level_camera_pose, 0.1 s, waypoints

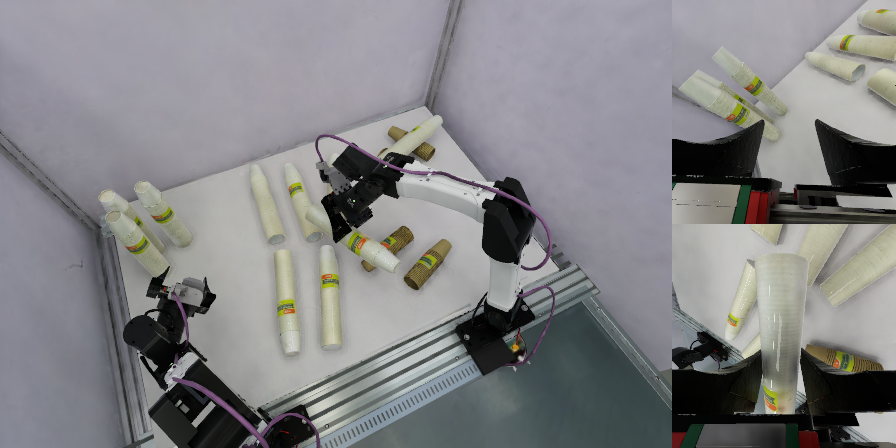R 11 855 488, -52 85 -1, 63 39 67, 50. L -348 837 364, 10 4 99, 87 47 -11, 80. Camera 1002, 0 86 51, 100 0 0
R503714372448585499563539567050 L413709341510504599587547489080

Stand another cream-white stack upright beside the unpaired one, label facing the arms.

R485711366448585489563546562032 L433712338517513598570568479080
